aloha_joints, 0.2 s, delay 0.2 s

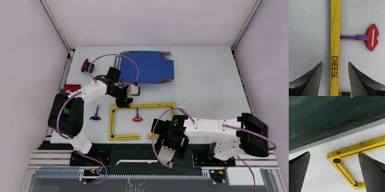R joints 72 81 50 -59 -10 -83, 69 -106 54, -17 4 -99, 41 91 -3, 83. L joints -20 96 61 -37 36 62, 291 122 62, 2 -63 -77, -100 -5 1, 44. Camera -163 11 941, 49 3 -87, 0 -100 -3
[-0.354, 1.684, 1.064, -0.644, 0.626, 1.075, 0.53, 1.263, 1.413, 0.872, -1.037, -0.173, -1.451, 1.00]

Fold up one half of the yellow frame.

[-0.353, 1.727, 1.015, -0.554, 0.629, 1.085, 0.55, 1.296, 1.425, 0.818, -1.018, -0.176, -1.441, 1.00]
